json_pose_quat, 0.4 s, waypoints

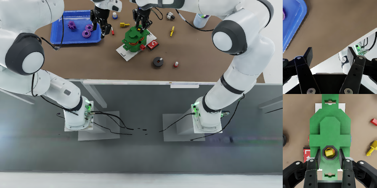R 416 21 131, -20 18 -96, 73 68 -2, 40. L 332 246 193, -28 31 -91, -74 -67 0, 68. Camera -281 14 1001, 31 -1 -95, 1 -100 1
{"right": {"position": [0.416, 0.021, 0.131], "rotation": [0.128, -0.394, -0.909, -0.044], "gripper": 0.040}, "left": {"position": [0.332, 0.246, 0.193], "rotation": [0.086, -0.894, 0.395, 0.195], "gripper": 0.068}}

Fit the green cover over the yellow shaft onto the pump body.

{"right": {"position": [0.414, 0.018, 0.115], "rotation": [0.124, -0.396, -0.909, -0.049], "gripper": 0.001}}
